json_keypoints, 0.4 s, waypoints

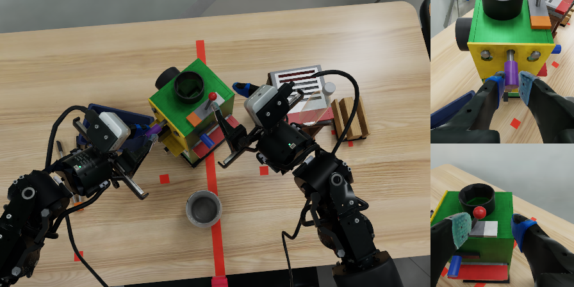R 375 -40 259, 77 59 -24, 61 -79 1, 39. L 339 89 213, 54 -70 -47, -79 -61 1, 13. Camera 149 0 813, 26 -3 -96, -10 -99 0
{"right": {"points": [282.4, -110.6, 288.0, 357.1, -16.6, 258.7, 393.1, -63.6, 259.5]}, "left": {"points": [274.6, 173.0, 269.4, 326.2, 78.9, 213.4, 352.5, 99.4, 213.1]}}

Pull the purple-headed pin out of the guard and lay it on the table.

{"right": {"points": [235.6, -113.8, 260.4, 311.6, -22.8, 227.8, 344.2, -65.8, 228.3]}, "left": {"points": [244.0, 198.2, 261.0, 295.2, 105.3, 204.0, 311.7, 116.5, 204.0]}}
